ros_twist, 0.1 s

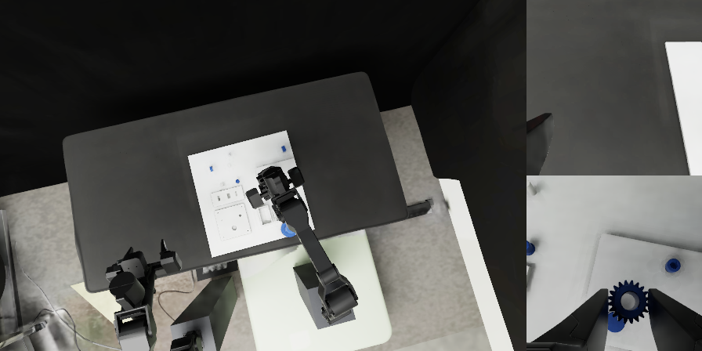R 470 -142 116, 51 12 -85, 22 -97 -1, 20. L 351 248 268, 76 -1 -65, 0 -100 1, 86. Camera 340 -87 1203, 14 -3 -99, -24 -97 0

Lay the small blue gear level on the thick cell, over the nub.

right_twist: {linear: {x: -0.247, y: -0.039, z: 0.035}, angular: {x: 0.03, y: -0.01, z: 0.07}}
right_gripper: {position: 0.018}
left_twist: {linear: {x: 0.000, y: 0.000, z: 0.000}, angular: {x: 0.00, y: 0.00, z: 0.00}}
left_gripper: {position: 0.086}
